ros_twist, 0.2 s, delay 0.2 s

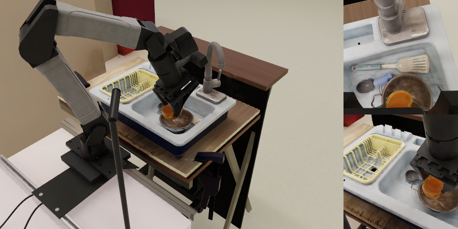R 213 -101 90, 42 -7 -90, -21 -98 -2, 42. Camera -359 -616 653, 59 53 -60, 67 -75 0

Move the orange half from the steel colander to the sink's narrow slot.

twist: {linear: {x: 0.089, y: 0.121, z: 0.039}, angular: {x: -0.02, y: -0.02, z: 0.07}}
gripper: {position: 0.020}
